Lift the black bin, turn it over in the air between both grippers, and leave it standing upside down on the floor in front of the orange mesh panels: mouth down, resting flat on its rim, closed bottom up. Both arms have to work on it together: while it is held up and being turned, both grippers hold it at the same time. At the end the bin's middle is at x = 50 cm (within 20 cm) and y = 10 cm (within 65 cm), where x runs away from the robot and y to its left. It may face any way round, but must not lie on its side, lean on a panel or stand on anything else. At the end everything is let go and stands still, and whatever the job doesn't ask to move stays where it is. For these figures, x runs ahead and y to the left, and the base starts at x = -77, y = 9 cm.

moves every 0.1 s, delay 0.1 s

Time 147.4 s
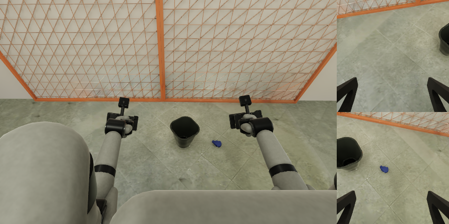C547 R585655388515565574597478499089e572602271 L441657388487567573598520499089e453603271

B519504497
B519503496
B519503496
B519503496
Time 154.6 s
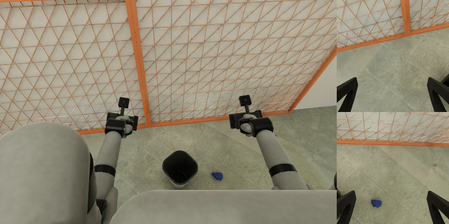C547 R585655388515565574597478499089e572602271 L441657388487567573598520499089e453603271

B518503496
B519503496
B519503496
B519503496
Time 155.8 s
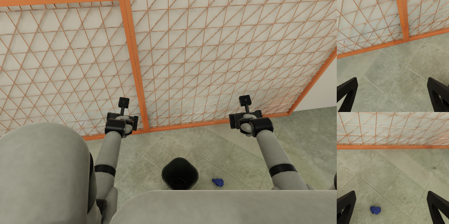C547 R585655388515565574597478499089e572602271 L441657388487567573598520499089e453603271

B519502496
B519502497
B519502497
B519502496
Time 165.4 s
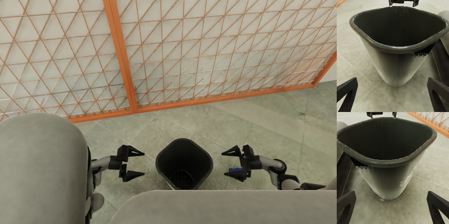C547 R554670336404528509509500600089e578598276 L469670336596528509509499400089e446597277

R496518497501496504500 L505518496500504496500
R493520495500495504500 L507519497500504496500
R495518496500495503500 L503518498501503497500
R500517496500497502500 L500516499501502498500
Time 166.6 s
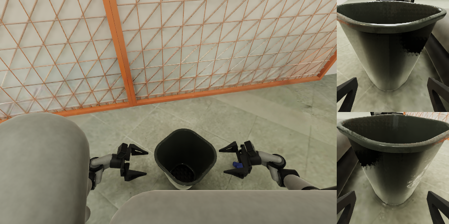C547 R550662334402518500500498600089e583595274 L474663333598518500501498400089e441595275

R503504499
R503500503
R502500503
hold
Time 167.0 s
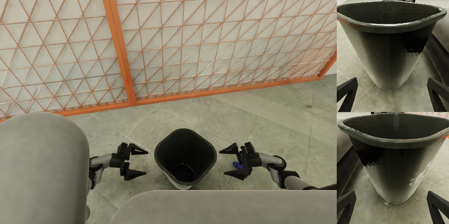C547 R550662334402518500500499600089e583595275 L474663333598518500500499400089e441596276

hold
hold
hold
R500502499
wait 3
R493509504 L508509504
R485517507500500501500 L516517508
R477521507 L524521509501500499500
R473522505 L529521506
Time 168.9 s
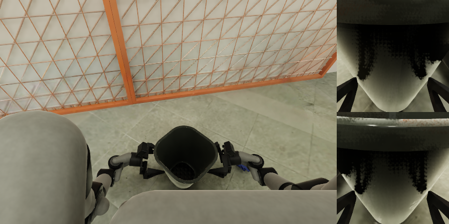C547 R532666336402518500499498600089e576597278 L492667336599517499500499400089e449597279

R494501500e496501497 L506500500e502500497
R493500500e497501496 L508499499e501500496
R491499499e498501496 L510499499e501501496
R488497499499501502495e497501496 L512498499500501499495e503501496
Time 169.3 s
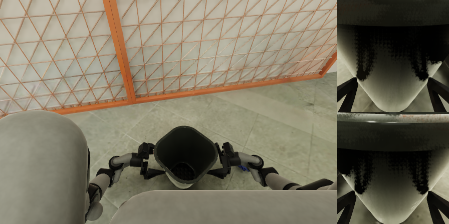C547 R532666336402519501500498600090e578596277 L492667336598518500500499400089e447596278

R486497500499500502495e496501496 L515497499501500499495e503501496
R486497500500499502495e493502498 L516496500501500498495
R485496500501499502507e491503499 L515496500501501498507e509503499
R484497499501499503500e490503499 L515496500501502498500e511503500
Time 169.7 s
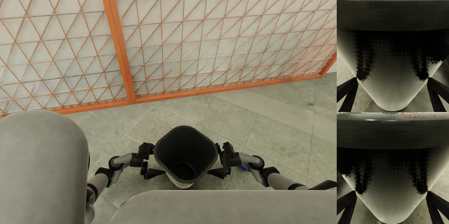C547 R532666336402520502502500600088e580595276 L492667336598520502502499400088e444595277

R486496500501498503500e489504500 L516496500501502497500e512504501
R486496501501498503500e488504500 L516496500501502497500e513504501
R486496501500498503500e489504500 L516497500501502497500e513504501
R485496500500499503500e489504500 L515497500501502497500e513504501
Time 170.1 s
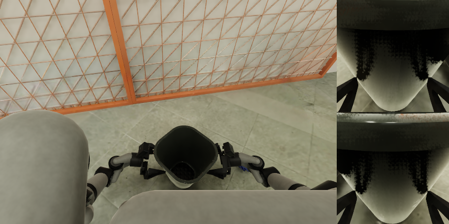C547 R532666336402520503503500600088e581595276 L492666336598520501502499400088e444595277

R485496500501499503500e489503500 L515498500501501497500e512504500
R485497499501498503500e489504500 L516498500501501497500e512504500
R486497499501498503500e488504501 L516497500501501497500e512504500
R485497500501498503500e488504501 L516497500501501497500
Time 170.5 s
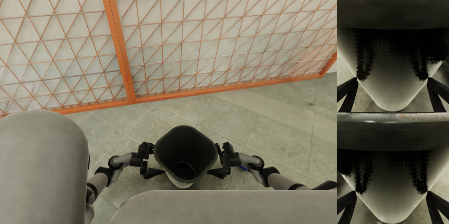C547 R532666336402520503503500600088e581595276 L492666336598520501502499400088e444595277

R485497500501498503500e489504500 L515498499501502498500e511504500
R485496501501498503500 L515498499e511504500
R485496500500498503500 L515497500501501497500e511504500
R484488499500498503500 L515489499501501497500
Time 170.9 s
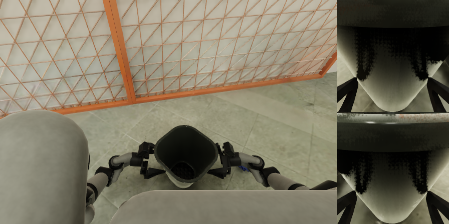C547 R533666336402520503503500600087e582595275 L493666336598520501502499400088e442595276

R484479499501498503500 L515481499
R485475497501498503500 L515476498501502498500
R484475497501498504500 L515475497501502497500
R483475495501497504500 L513475495501502496500
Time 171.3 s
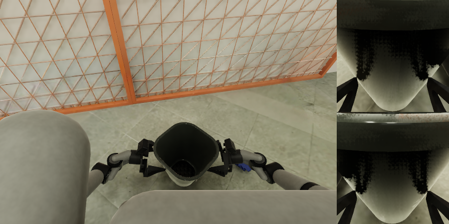C547 R532659336402520503503500600087e589591272 L492659336598520502502499400088e435591273

R482475494501497504500 L513476493501501495500
R484484494500497504500 L514484494501501496500
R485492496500497504500 L515492497501501497500
R485495496500497504500 L516496497501502497500
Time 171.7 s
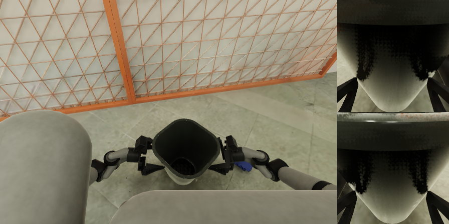C547 R532654335402519502502500600088e594588270 L492654335598519502502499400088e429587271

R484495496500498503500 L516496498501502497500
R484495497500498503500 L515496498501501497500
R484494497501497504500 L515496499501501497500
R484495497501497504500 L515496498501502497500
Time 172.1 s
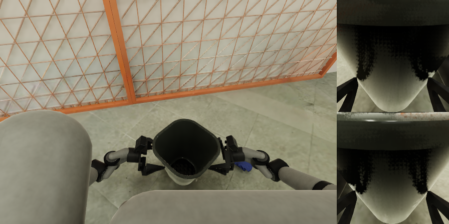C547 R532654335402519502502500600088e594588270 L492654335598519502502499400088e429587271

R484495497501497504500 L515496498501502497500
R484494498501497503500 L515496498501501497500
R484493498501498503500 L515496498501501497500
R484494498501498504500 L515496498501502497500 B506500504
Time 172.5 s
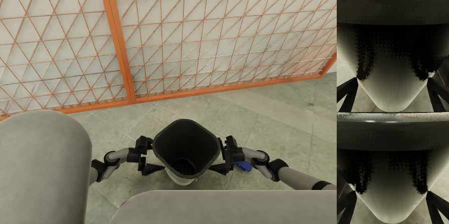C547 R532654335402519502502500600088e594588270 L492654335598519502502499400088e429587271

R484494497501498504500 L515496498501502497500 B511501507
R485494498501498503500 L515496498501502497500 B516501510
R485494498501498503500 L515496498501502497500 B519502510
R485494498500497504500 L515496498501502497500 B520502511
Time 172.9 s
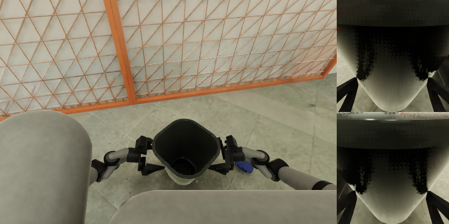C547 R532654335402519502502500600087e594588270 L492654335598519502503499400088e429587271

R484495498500497504500 L515496498501502497500 B520502511
R485495497500498503500 L515496498501502497500 B519501511
R485495497501498503500 L515496498501502497500 B519501512
R484494497501497503500 L515496498501502497500 B519501512
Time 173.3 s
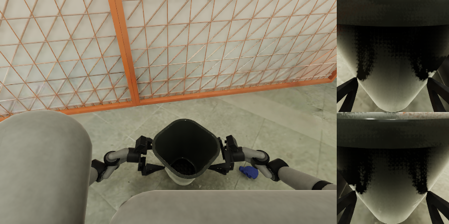C547 R532654335402519502502500600087e594588270 L492654335598519502503499400088e429587271

R484495498501498504500 L515496498501502497500 B519502511
R485495498501498504500 L515496498501502497500 B519502511
R485495498501498503500 L515496498501502497500 B519502511
R485494498501498503500 L515496498501502497500 B519501511
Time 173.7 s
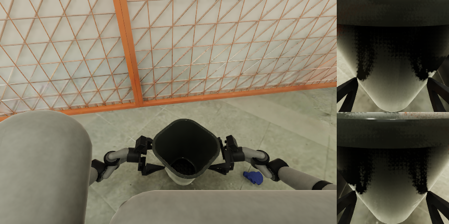C547 R532654335402519502502500600087e594588270 L492654335598519502503499400088e429587271

R484494498501498504500 L515496498501502497500 B519501511
R484494498501498504500 L515496498501502497500 B519501511
R485494498501498503500 L515496498501502497500 B520501512
R485495498501498503500 L515496498501502497500 B520502511
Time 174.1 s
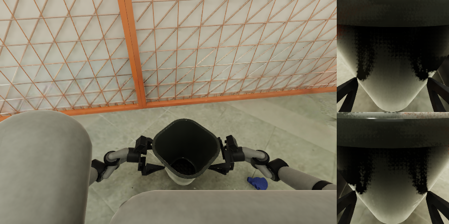C547 R532654335402519502502500600087e594588270 L492654335598519502503499400088e429587271

R485495498501498504500 L515496498501502497500 B520502511
R484494498501498504500 L515496498501502497500 B519502511
R485495498501498503500 L515496498501502497500 B519502511
R485494498501498503500 L515496498501502497500 B519501511
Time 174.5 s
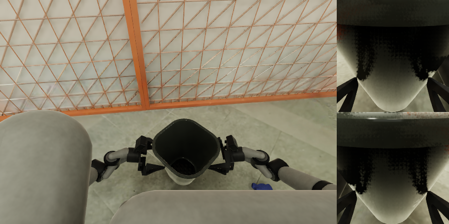C547 R532654335402519502502500600087e594588270 L492654335598519502503499400088e429587271

R485494498501498504500 L515496498501502497500 B519501512
R485494498501498504500 L515496498501502497500 B519501512
R485495498501498503500 L515496498501502497500 B519502511
R485495498501498503500 L515496498501502497500 B519502511
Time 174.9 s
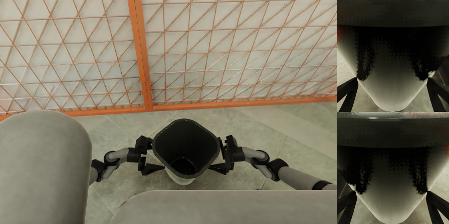C547 R532654335402519502502500600087e594588270 L492654335598519502503499400088e429587271

R485494498501498504500 L515496498501502497500 B519502511
R485494498501498504500 L515496498501502497500 B519502511
R484495498501498503500 L515496498501502497500 B519502511
R485495498501498503500 L515496498501502497500 B519502511
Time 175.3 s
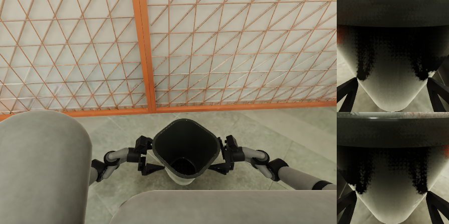C547 R532654335402519502502500600087e594588270 L492654335598519502503499400088e429587271

R485494498501498504500 L515496498501502497500 B519502511
R485494498501498504500 L515496498501502497500 B519502512
R485495498501498503500 L515496498501502497500 B519503512
R485495498501498503500 L515496498501502497500 B519503511
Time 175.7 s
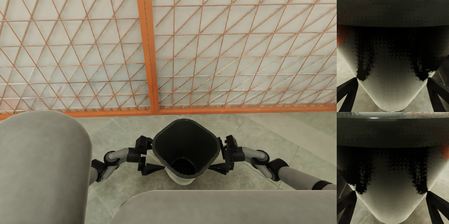C547 R532654335402519502502500600087e594588270 L492654335598519502503499400088e429587271

R485494498501498504500 L515496498501502497500 B519503511
R484494498501498504500 L515496498501502497500 B519503511
R485495498501498503500 L515496498501502497500 B519503511
R485495498501498503500 L515496498501502497500 B519503511
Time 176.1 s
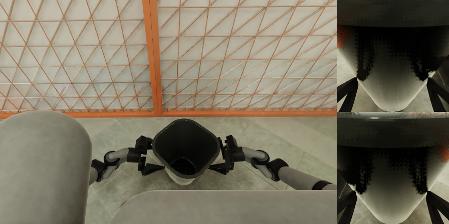C547 R532654335402519502502500600087e594588270 L492654335598519502503499400088e429587271

R485494498501498504500 L515496498501502497500 B519504511
R485494498501498504500 L515496498501502497500 B519504511
R485495498501498503500 L515496498501502497500 B514503508
R485495498501498503500 L515496498501502497500 B509502504
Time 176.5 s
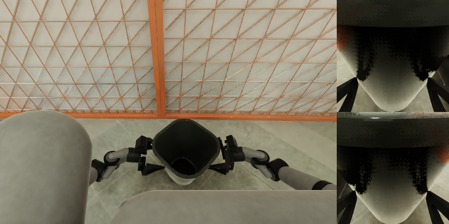C547 R532654335402519502502500600087e594588270 L492654335598519502503499400088e429587271

R485494498501498504500 L515496498501502497500 B505501502
R485494498501498504500 L515496498501502497500
R485495498501498503500 L515496498501502497500
R485495498501498503500 L515496498501502497500
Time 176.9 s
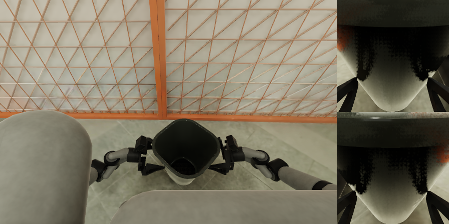C547 R532654335402519502502500600087e594588270 L492654335598519502503499400088e429587271

R485494498501498504500 L515496498501502497500
R484494498498498504500 L515495499498502496500
R484493499495498505500 L515495499495501495500
R484492500489498506500 L516494500490501494500
R484491499486498507500 L516492501487501493500
R484489500484498508500 L516491501485501492500
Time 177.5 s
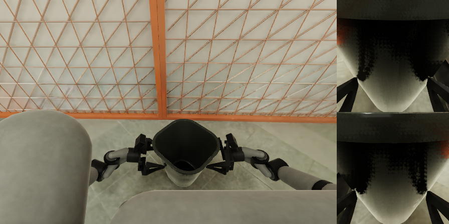C547 R532654336401517502504512599087e594588271 L492654335599516502504487401088e429587271

R483488501483498510500 L517489502484501491500
R483489501483499510500 L517490502483500490500
R482490501483500510500 L517490503483500490500
R483491501483500511500 L518490503483499490500
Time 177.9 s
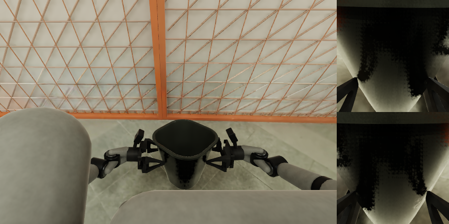C547 R531652337400507502505539592087e594587272 L492652337600507502505459409087e429586273

R483490502483501512500 L519491502484498489500
R482490501483502511500 L518492502484498489500
R481489500483502511500 L518492501483498489500
R481489499483502511500 L518492500483497490500
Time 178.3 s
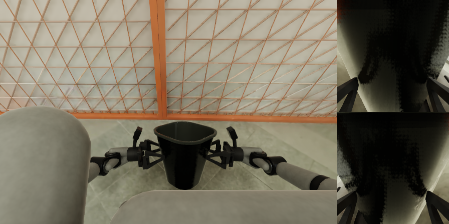C547 R531651339400498509505562578086e594586272 L492650339600497509505437422087e429586273

R482490499483503511500 L519492499483497490500
R482490498483503510500 L518492499484496490500
R482490497483504510500 L518493497484495490500
R482491496483505510500 L519494495483495491500
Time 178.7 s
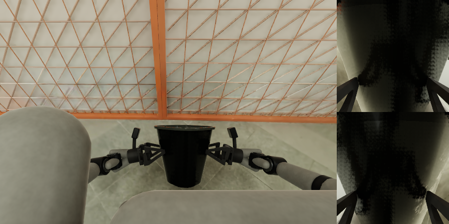C547 R531648342402492520506579561086e596586271 L492648341597491521505420440087e428585272

R482493494483505510500 L518495494482495491500
R481494491482505509500 L517494494482494492500
R481493490482505509500 L518493495483494492500e496505486
R481493490482505508500e504505485 L519494493483494493500e496505486
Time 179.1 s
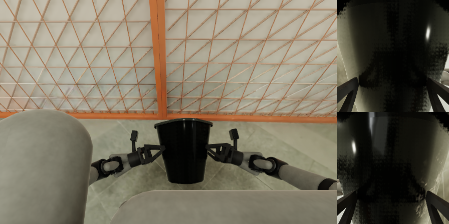C547 R532648343407492535507592539086e598584268 L492648342593491535506407462087e425584269

R480493490482505508500e504505484 L518494493483494493500
R480491490482506508500 L518493492482494494500
R481491491482507508500 L520493491482494494500
R481491490482506507500 L520494489482494494500
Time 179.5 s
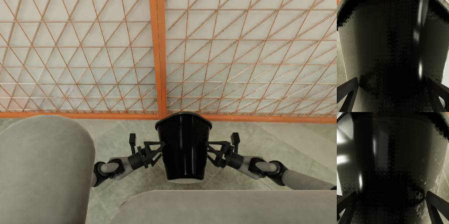C547 R532647343414498550507599514086e602583263 L492647343586498551506401487087e421582264

R479492488482505507500 L519495489482495494500
R479491488483505506500 L519494489483495495500
R479490489484505506500 L520493490484495496500
R479490489485504505500 L520493489485496496500
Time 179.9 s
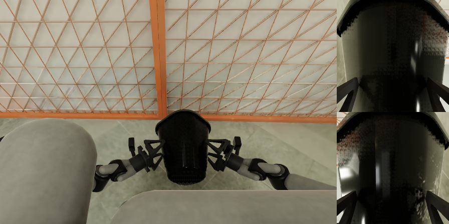C547 R532647343420510560506599492086e605580260 L492647342580510560505401509087e418579262

R479490489486503505500 L520493488485497496500
R478489489488502505500 L520493489487498496500
R478489490489501506500 L521493490489499496500e500506491
R478489490490500506500e499506492 L521493491490499496500e501508490
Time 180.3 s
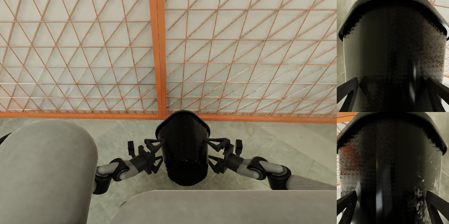C547 R532648342427525564506595470086e608577259 L492648341573524564505405531087e416576260

R478488491492500506500e498508491 L521493490491499495500
R477488491493500506500 L520492490492501495500
R477488491493500506500 L520491491493501496500
R478488492493500506500 L521491491493501496500
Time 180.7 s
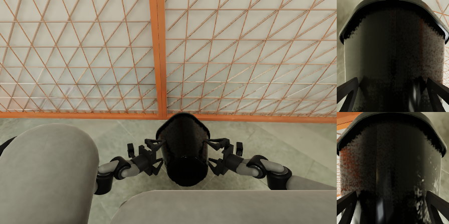C547 R532648341431533564506591459086e608577257 L492648340569533564504409542087e415576258

R478488491493499506500 L521492490493501495500e503510492
R477488491494498506500e496510492 L521492490493502495500e504512490
R477488491494498506500e494516486 L522491490493502494500
R478489491494498507500 L522492490493502494500
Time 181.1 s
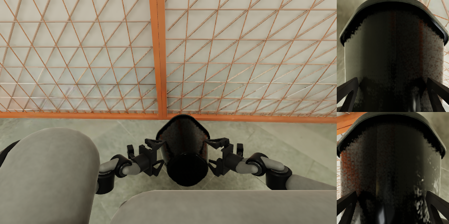C547 R532649340433541562506586449086e607579254 L492648339567540562504414551087e416579254

R476490490493498508500 L520493490493502494500
R477491489493498508500 L522495488492502494500
R477492487493498508500 L522496486492502494500
R477491488494498508500 L521495487493502493500
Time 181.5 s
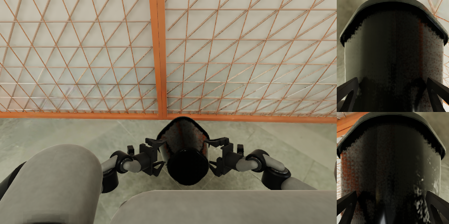C547 R532649339434547558505580441086e603587247 L492649338566547558504420560087e421587247

R476489490495498508500 L521492489494503493500
R477489490494498508500 L522492489494503494500
R477487489494497507500 L522490488493503494500
R476483490493497507500 L521487489493503494500
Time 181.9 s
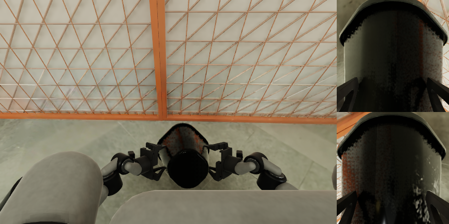C547 R532658335435554554503572431086e596594243 L492658335566554553502428569087e428594243

R476481492495497507500 L522484492493503494500
R477480494496497507507 L522483493496503494500
R477481494495497507500 L522484493495503494500
R476483493493497507500 L521486493493503494500
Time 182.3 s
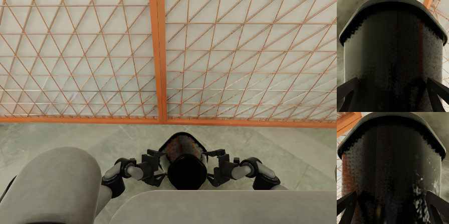C547 R532669334435558549503566425086e593596246 L492668333565558549502434575087e430596246

R476485492495498506500 L522488492492502494500
R477482496495498507500 L522486494495502494500
R476483496494498507500 L522486494494502495500
R476486495492498507500 L522488494492502495500
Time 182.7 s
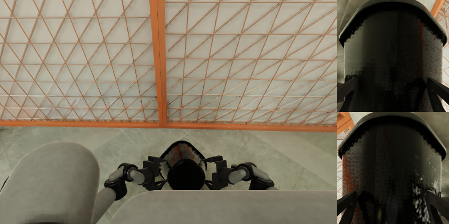C547 R532681331436563544502558419085e589598251 L492680331565563543501442582087e435599251

R475487495494498506500 L523490494491502495500
R475483498495498507500 L522486497495502495500
R475483500495498507500 L523485498495502495500
R475485500496499506500 L523488499495502495500
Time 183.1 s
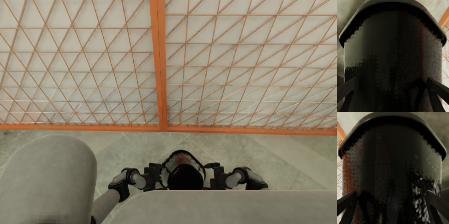C547 R532691329436567537502550413085e585600256 L492691328564567538501450587087e439601256

R475487500496499506500 L523490498496502495500
R476488501497499506500 L523492498496502495500
R475491499497499506500 L523494497496502495500
R474490500497499506500 L522494498496502496500
